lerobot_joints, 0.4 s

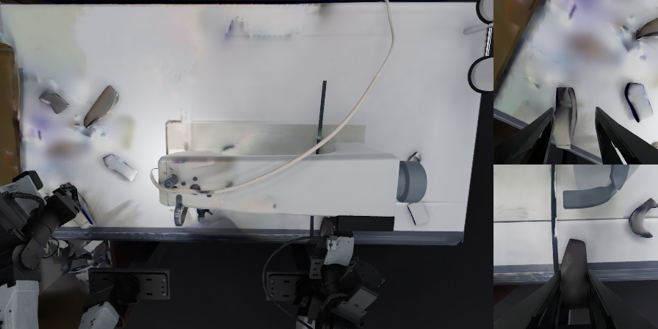R joints -26 35 19 -53 -9 -23, 139 -268 45, 39 -2 -92, -2 -100 1, 34. L joints 26 80 47 -41 -1 -5, 251 352 69, 24 13 -96, 51 -86 2, 55. Camera 480 -88 857, -19 2 -98, 0 -100 -2
{"right_j1.pos": -25.8, "right_j2.pos": 34.6, "right_j3.pos": 18.6, "right_j4.pos": -52.8, "right_j5.pos": -9.2, "right_j6.pos": -23.4, "right_grip.pos": 35, "left_j1.pos": 25.7, "left_j2.pos": 80.2, "left_j3.pos": 46.8, "left_j4.pos": -40.7, "left_j5.pos": -0.6, "left_j6.pos": -5.1, "left_grip.pos": 56}

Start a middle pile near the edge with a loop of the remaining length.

{"right_j1.pos": 2.6, "right_j2.pos": 35.8, "right_j3.pos": 24.4, "right_j4.pos": -59.0, "right_j5.pos": 7.1, "right_j6.pos": 19.7, "right_grip.pos": 31, "left_j1.pos": 20.6, "left_j2.pos": 91.8, "left_j3.pos": 58.0, "left_j4.pos": -37.4, "left_j5.pos": -6.0, "left_j6.pos": -16.9, "left_grip.pos": 57}
